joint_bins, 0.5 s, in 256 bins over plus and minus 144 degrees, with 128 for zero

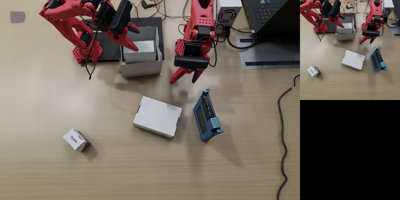R joints -71 -39 18 75 106, 61 -2 160, 20 54 -81, 98 -14 15, 60. L joints 10 -66 66 67 -61, 135 163 64, 38 -5 -92, -27 95 -16, 76. Camera 397 30 605, -35 1 -94, 4 100 -1

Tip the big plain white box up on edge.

137 138 123 128 89 100 138 164 100 123 165 45
